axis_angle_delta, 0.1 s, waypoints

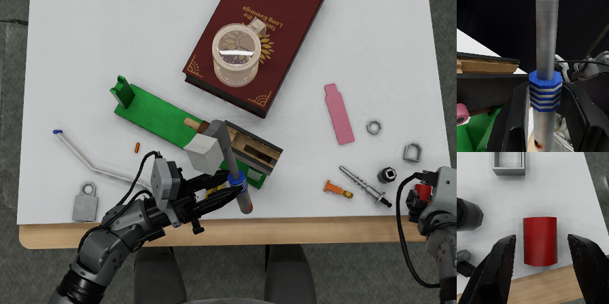R 199 -366 29, 50 -15 -86, -27 -96 1, 44. L 220 -21 191, 33 -94 4, -83 -27 49, 25. Camera 125 -11 952, 18 -1 -98, -4 -100 0

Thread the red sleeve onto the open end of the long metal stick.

right position: 0.2 0.0 -1.0; rotation: 0.05 0.88 0.48 0.6; gripper: 4.4
left position: 0.0 0.0 0.0; rotation: -0.11 -0.79 -0.61 0.7; gripper: 0.0
